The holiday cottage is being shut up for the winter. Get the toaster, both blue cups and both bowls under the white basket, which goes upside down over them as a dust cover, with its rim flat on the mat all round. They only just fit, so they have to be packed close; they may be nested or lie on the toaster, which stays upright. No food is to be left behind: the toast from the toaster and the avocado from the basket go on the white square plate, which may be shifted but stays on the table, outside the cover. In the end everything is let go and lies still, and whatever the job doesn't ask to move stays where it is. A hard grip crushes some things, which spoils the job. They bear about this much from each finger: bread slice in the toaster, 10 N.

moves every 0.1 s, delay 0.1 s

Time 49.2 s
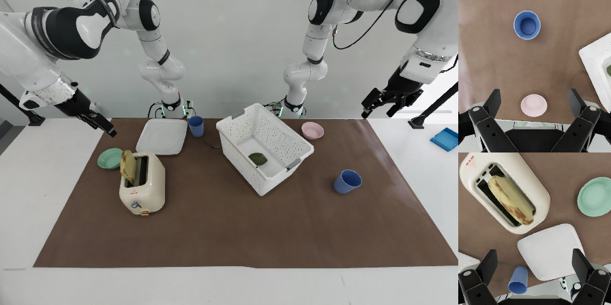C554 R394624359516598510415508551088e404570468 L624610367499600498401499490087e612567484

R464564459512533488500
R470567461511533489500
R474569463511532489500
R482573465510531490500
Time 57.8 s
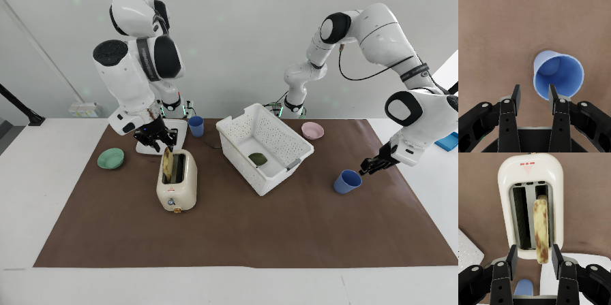C554 R445635351504600501400504497044e415571466 L643666346489599498402489485040e621576461

R488503499499495504500
R488500498499497504500
R489499498499497504500
R489499498499498504500
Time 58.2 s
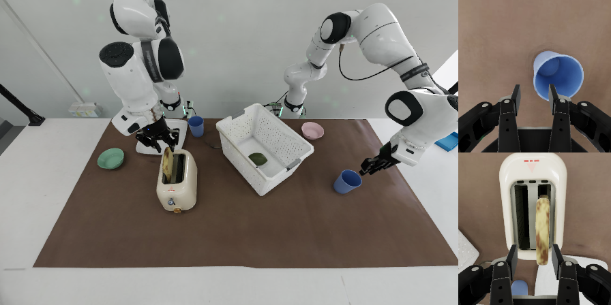C554 R445636351503600501400503495044e415570467 L642666346489599498402489485040e621576461

R492499498499498502500
R494500499
R496500499
hold
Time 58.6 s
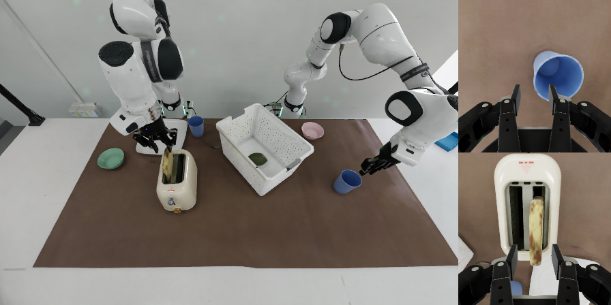C554 R443635351501600500400501493044e415570467 L642666346489599498402489485040e621576461

hold
hold
hold
hold
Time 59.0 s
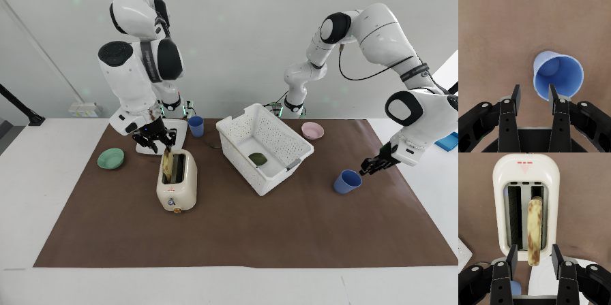C554 R442636351500600500400500492044e415570467 L642666346489599498402489485040e621576461

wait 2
R499509500 L499510501
R499519499 L498520500
R499530500 L497528500
R499537500 L496535500
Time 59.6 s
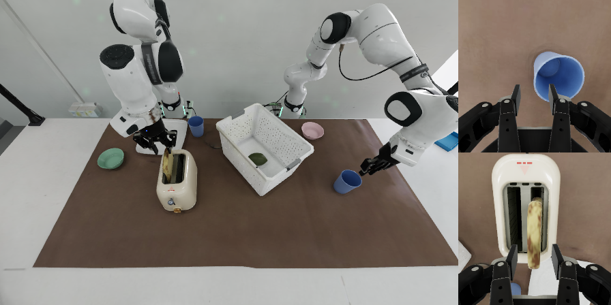C554 R442638350500600500400500492044e415570467 L643668346489599498402489485040e621576461

R499536501 L495534499
R499533501 L495531499
R500526500 L495522499
R500521499 L496514499
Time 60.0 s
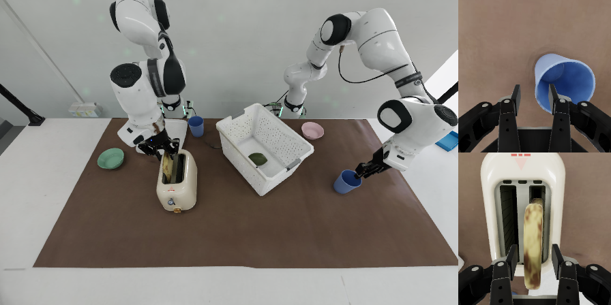C554 R442650351500600500400500492044e415570467 L642676346489599498402489484040e621577460

R500513498 L497508499
R500507498 L497506499
R501503497500501500471 L497506499501500500460
R501501497500501500471 L497506499501500500460
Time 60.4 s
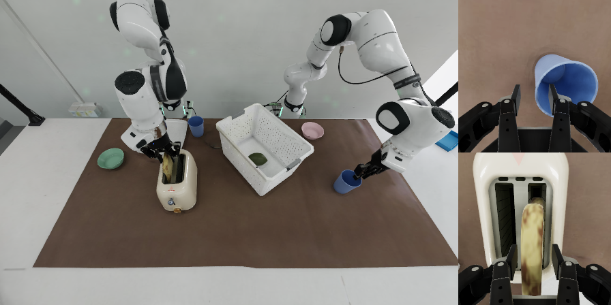C554 R442653351500600500400500492043e415570467 L642677346489599498402489484040e622577459

R501500497500501500473 L497506499501500500461
R501500497500501500489 L498506499500500500476
R501500497 L500504499500500500491
R501500497 L500503499
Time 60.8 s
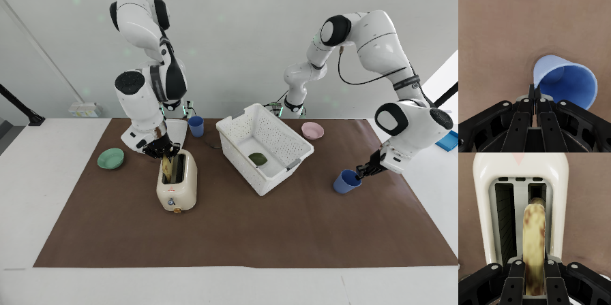C554 R442653351500600500400500492015e415570467 L641678346489599498402489485003e622577459

R501500497 L500503499
R501500497 L500503499
R501500497 L500503499
R501500497 L500503499
R501500497 L500503499
R500501498 L500503500
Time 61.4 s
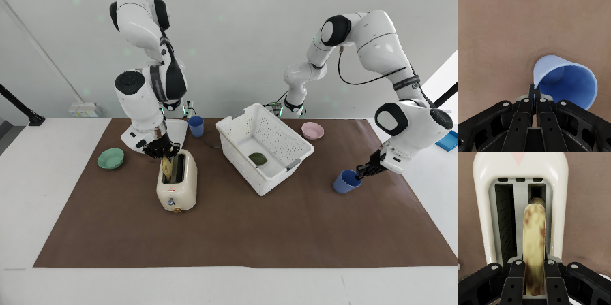C554 R442653351500600500400500493015e415570467 L641678346489599498402489485003e622577459

R501495493 L499491500
R501489489 L497479501
R501481487 L490460505
R500477488 L482441509
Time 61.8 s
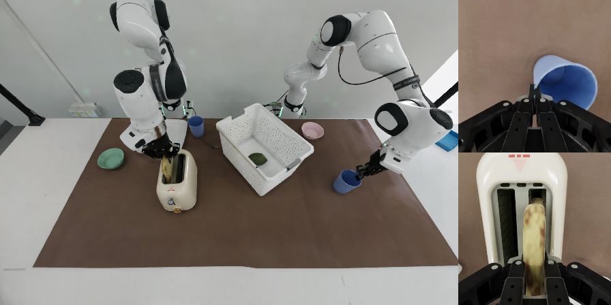C554 R442651349501600499400500493015e415571466 L641677346489599498402489485003e621577460

R499466492 L473418516
R499457495 L467402523
R499448498 L461396529
R499443499 L458397533
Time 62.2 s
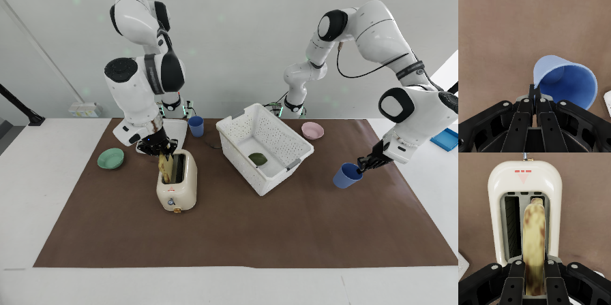C554 R443641347500600499400500493015e416572464 L633660346489599498402489486003e618574465

R499441499503498500500 L452404536501499499497
R499441499504496499500 L448411538
R490463513510487493500 L442420540
R481486528515477486500 L438427543502499500497
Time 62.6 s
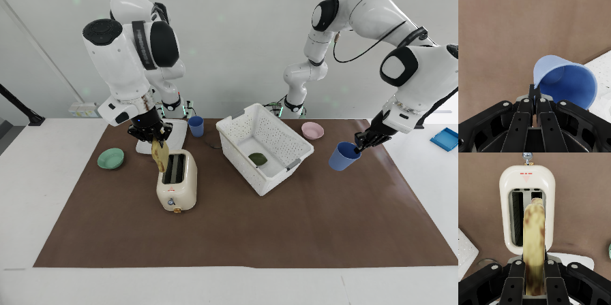C554 R442623348500600501400500492015e416572463 L618635354489599497401489487003e613570475

R472510544520470480500 L433436546
R466523556522467476500 L430443549
R466529565523465475500 L427452551501499499497
R468532571523465474500 L425459553
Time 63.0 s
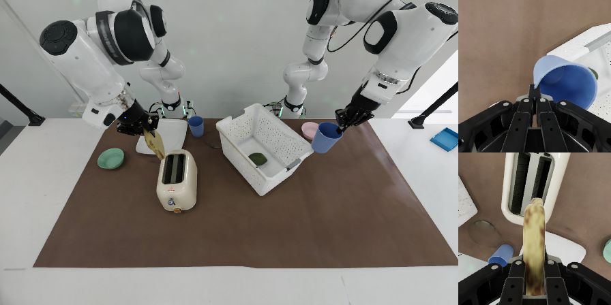C554 R431625362513596525409522464015e411573461 L592619364489599498401489489003e608567484

R470533575523465473500 L425467555
R472534577522465473500 L425474557502499499497
R472537578522465472500 L426479559
R472540577523466472500 L427482559
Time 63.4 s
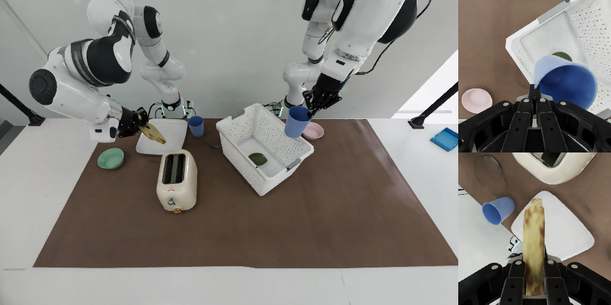C554 R420635379519584550430548446015e408573460 L569612374488599498401488490003e605566489

R471548576523466472500 L429483559
R468555574523465474500 L430483558501499498497
R470561567522468476500 L431482558
R474563561521470477500 L431481556
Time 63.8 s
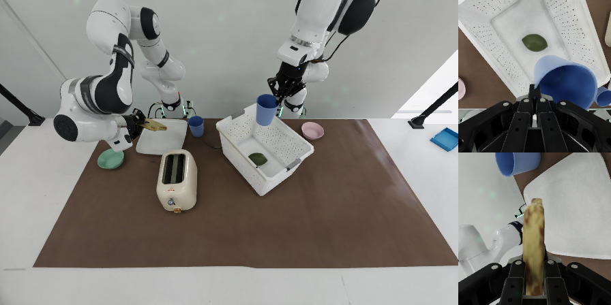C554 R410650399516565574465574442015e406574459 L543610387488599499401488491003e602566493

R481556549517476481500 L430483554
R486549539513480484500 L429484551
R493530525508488488500 L428493546500499499497
R497513516504493492500 L427501541
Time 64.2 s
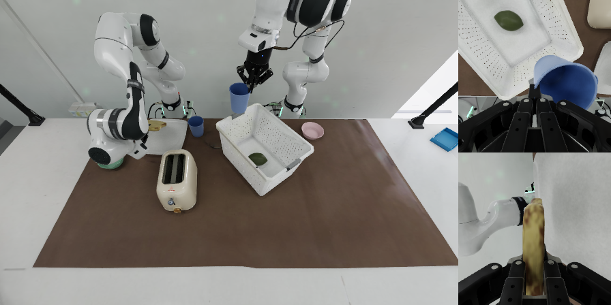C554 R403668412506549587490587452015e405577454 L519609404489599499401489491003e599566495

R499502509501496494500 L428514534
R499497507500497495500 L431524530
R499497506500498495500 L435535527
R499497506500498496500 L439542525499499498497
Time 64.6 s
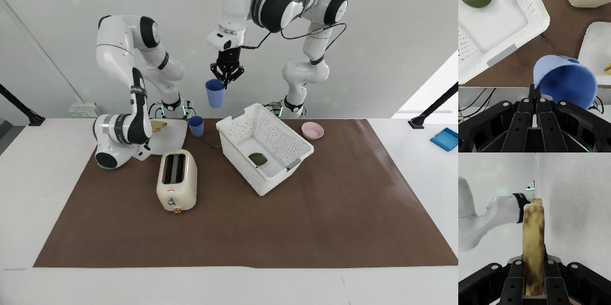C554 R403671414504547588494588454015e405578452 L492618418488599501401488492003e595568489

R499497506500498497500 L446551522
R499497506 L451559520498499498497
R500497506 L462557515497499497497
R501497506 L470552512497499497497
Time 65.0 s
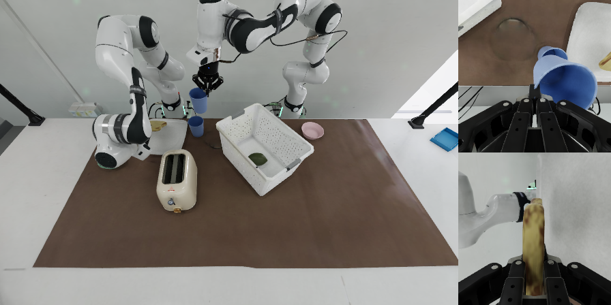C554 R402670414504546588497589454015e405578452 L476634425487599502401487493003e590570481

R500497504 L480538506497499497497
R500498502 L487526502496498498497
L496510497496498498497
L502499494495498498497
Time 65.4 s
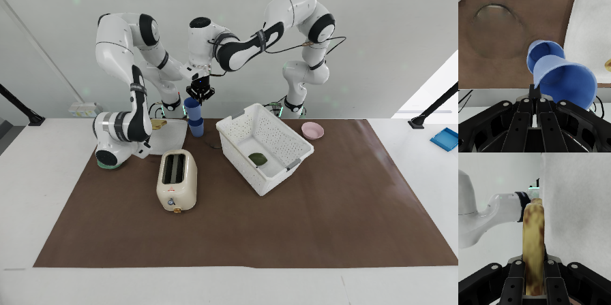C554 R403669415504547588498589454015e405577454 L467649430488599504401488493003e586574474

L506492493495498498497
L507490492494498498497
L507490492494498497497
L507490493494498497497
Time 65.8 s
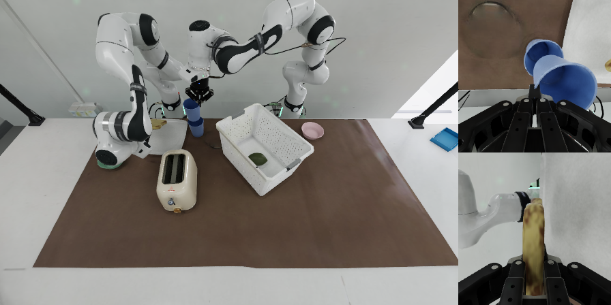C554 R402669416504547588498588453015e405577454 L466651430487599504401488494003e585574473

L507490495496498498497
L506490497497498498497
L506492498
L506495499
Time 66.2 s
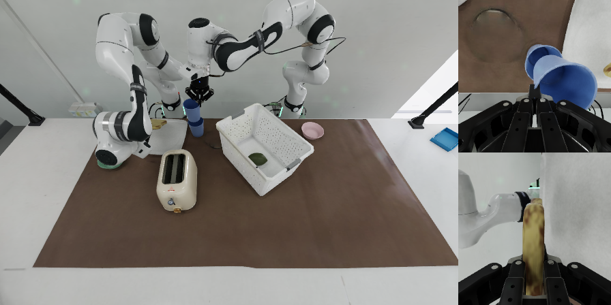C554 R402669416504547588498588453015e405577454 L467649428488599499401488492003e585574474

L504498500
L502500500
hold
L500502499
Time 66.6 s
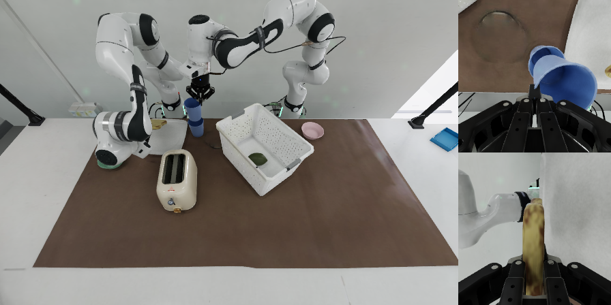C554 R402669415504547588498588453015e405577454 L468648429490599499401490492003e586573475

L499502499
hold
hold
L498501500
L498501501
L498501501
L498501501
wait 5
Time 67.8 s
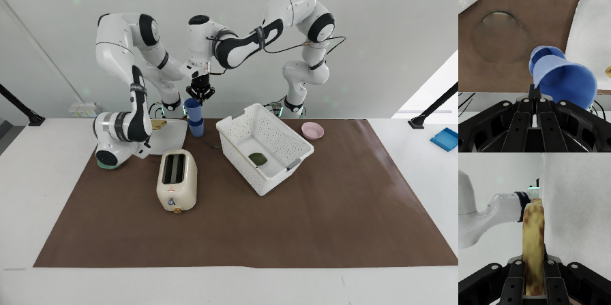C554 R402670415504546588498589454015e405577454 L468648429490599499401490492003e586573475

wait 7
R501508501 L502510498500500501497
R501515501 L503519497499500502497
R501524501 L503532497
R501529502 L503542498
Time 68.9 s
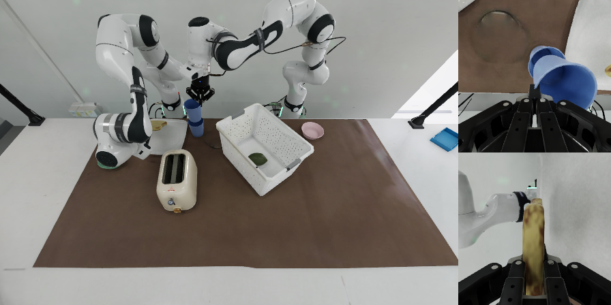C554 R402672415504547588498588453015e405578452 L468650428490599499401490492003e585574474

R501526503 L504547499
R501521505 L504548498
R501514505 L503541498
R501510505 L503534498
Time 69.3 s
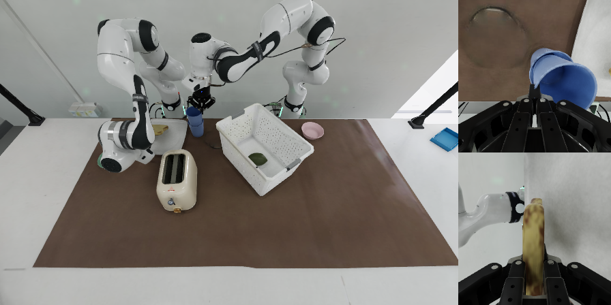C554 R402679414504546589498589454015e405580449 L468663428489599500401489492003e585575472

R501506505 L502525499
R501504505 L503518499
R501502505 L503511499
R501502505 L503507499
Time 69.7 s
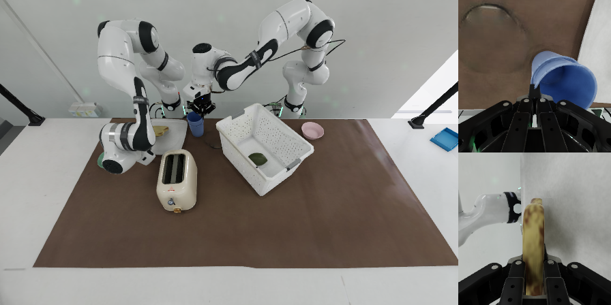C554 R402681414504546589498589454015e404581448 L468670428489599501401489493003e584576470

R501501505 L503505499
R501500504 L503504498
R501498503499500500529 L503504498498499501517
R501497502499500500529 L503504498498499501517
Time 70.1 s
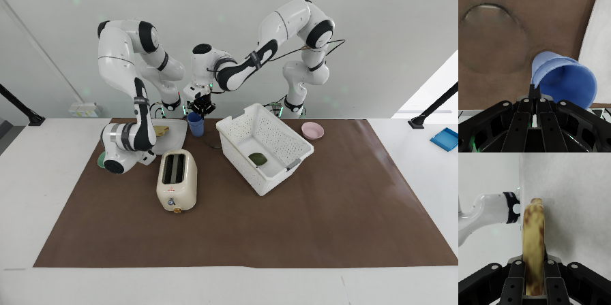C554 R402682415504546589498589454016e405581448 L468670428489599500401489493003e584576470

R501497501499500500527 L504503499498499501517
R501497501499500500514 L504502500498500501506
R500497501 L505500500
R500498501 L505498499
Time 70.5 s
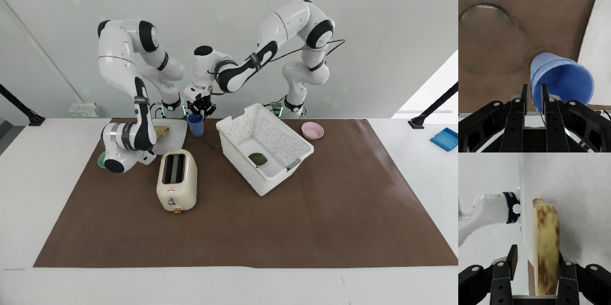C554 R403682415504546589498589454044e405581449 L467672428487599500401487492020e584576470

L505496498
L504496498
L503497499
L502499500
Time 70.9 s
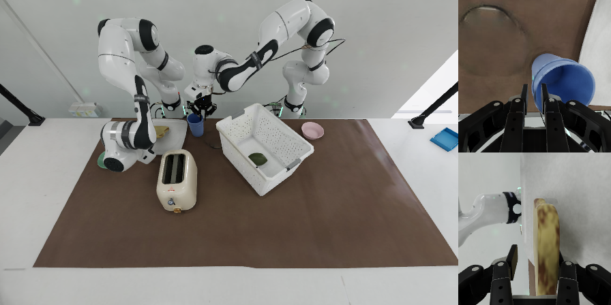C554 R403681415504547588498588453044e405580450 L468671428487599498401487492020e584575471

hold
hold
hold
hold
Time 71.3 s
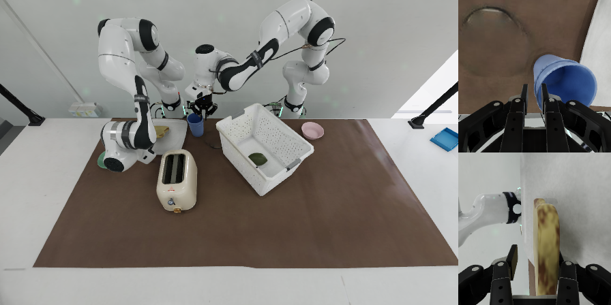C554 R403681416504547588498588453044e405580450 L469671428488599498401488492020e585575472

L498500501
L498500501
L498500501
L498500501
L498500501
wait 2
R500499489 L500489501
R499498479 L502478501
R499497466 L517471507
R498496456 L533467514
R495494451502502500500 L560471523500500501520
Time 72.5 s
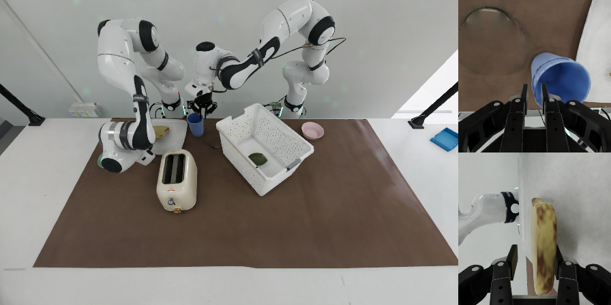C554 R402680411504549587498587451044e405581448 L469667428486599499401486493020e586574475

R492494450502503501500 L582478529499499501520
R476489456499511503500 L601486529496498501520
R461485462495518506500 L611491525493497502508
R446484467491528507500 L614493520492497504500
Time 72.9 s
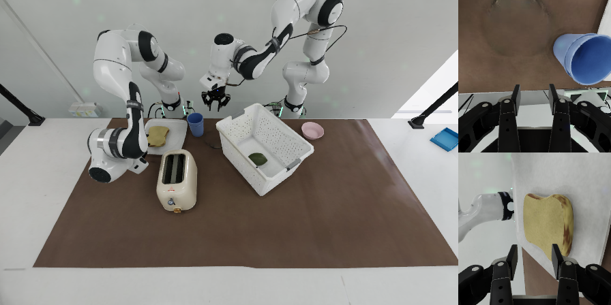C554 R399678399506551586493586449044e403587442 L486662436483598505402484494040e595568496

R440484469488534508500 L612494519493497505500
R439489470485538508500 L607497520495498507500
R441493469484539509500 L602500522497499508500
R444496470483539510500 L599503521499500509500
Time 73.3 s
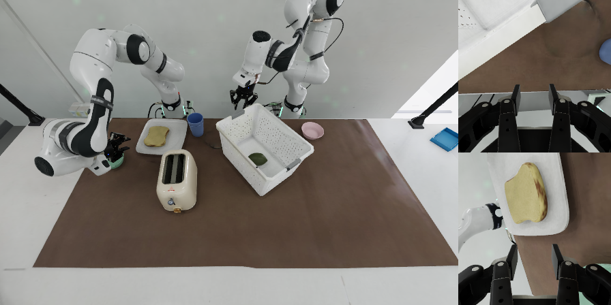C554 R378675391526563573467577445044e394587443 L519663438481598499402481492040e608570527

R447496470483538510500 L596506520499501509500
R447498470483538511500 L593507519500501510500
R447500471483537510500 L590509519499502511500
R451504474484535509500 L590509516499502510500
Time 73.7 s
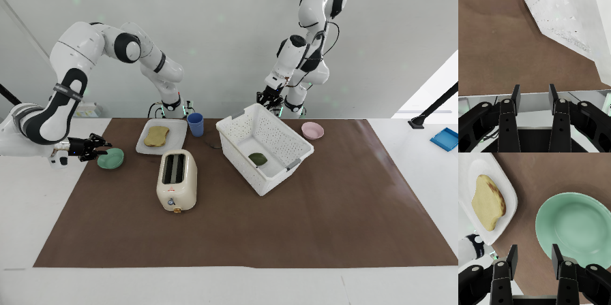C554 R355676381541580543434559453044e386585447 L553667440473596499404473491040e620581547

R455507477486532508500 L593510513498502509500
R466510482489526505500 L593510508498502508500
R475512485491521504500 L592510505497502508500
R490507489494514501500 L590510500498502508500e471510514
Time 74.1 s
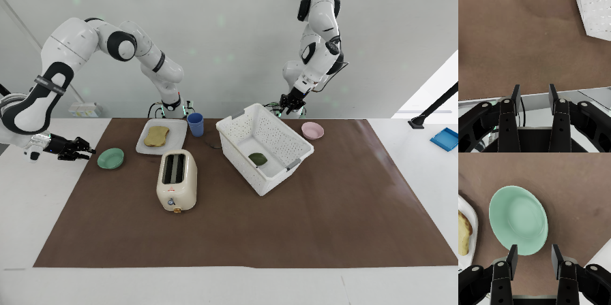C554 R340679375541589521417546468044e382584450 L583672440466594498406466492040e620591558

R500503493496508499500 L588511497498502508500e473489493
R506498495497504498500 L588511491500502507500
R507496496497503498500 L588513486501502507500
R508496496498503498500 L586513478503502506500
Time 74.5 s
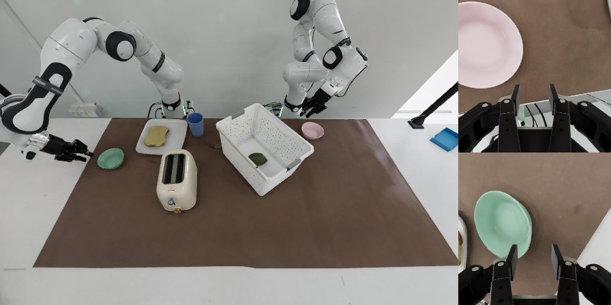C554 R338681374541590517415544471044e382584451 L606675439460592493409460494040e613591559

R508496497498503498500 L586514470504502505500
R507496498498502498500 L578514469506502503500
R505497499 L570514471506503501500
R503498500 L547511478506503499500
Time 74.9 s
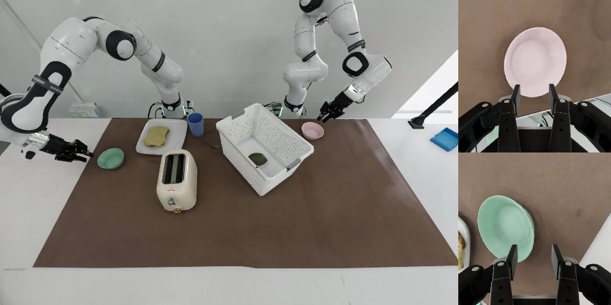C554 R339680373543589515415545472044e382584451 L628678433454588492412454494040e616579544

L527506484505503499500
L513502490503502499500
L506498493
L504496495
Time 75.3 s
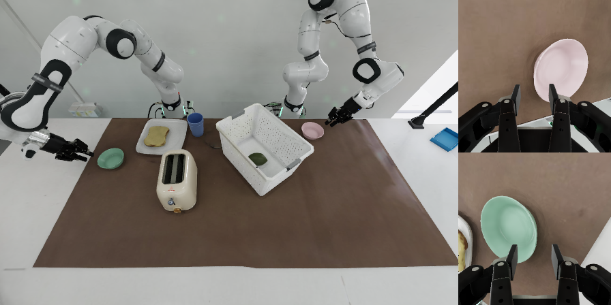C554 R340680373543589514415545472044e382583452 L637681429455589497411455493040e620572531

L503496496
L503497496
L502498498
hold
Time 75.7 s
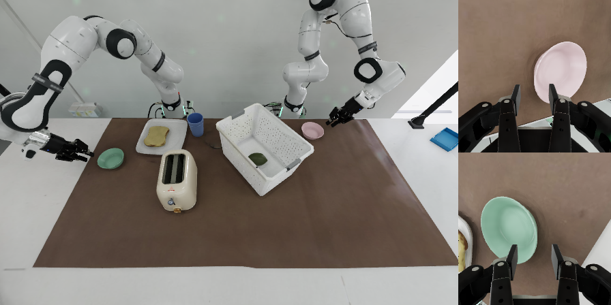C554 R340680373543589514415546472044e382583452 L637680428455589496411454494040e621572530

L501501501
L501501502
L501501502
L500501502
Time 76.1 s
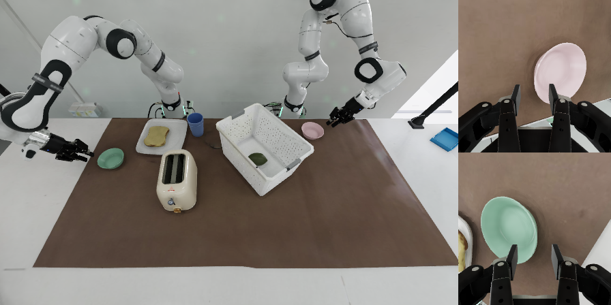C554 R340680373543589514415546472044e382583452 L638680428455589496411455494040e621572530

hold
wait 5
R503509501
R508518502
R512526504
